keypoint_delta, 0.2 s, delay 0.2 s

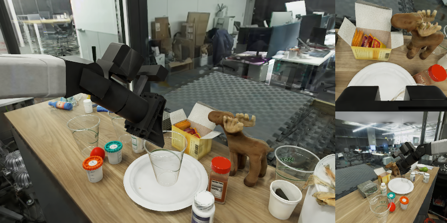R -22 300 427, 64 66 39, 66 -22 -72, 7. Camera 426, 0 45 89, 100 0 0

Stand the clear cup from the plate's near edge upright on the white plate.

R499504500502501495496502502
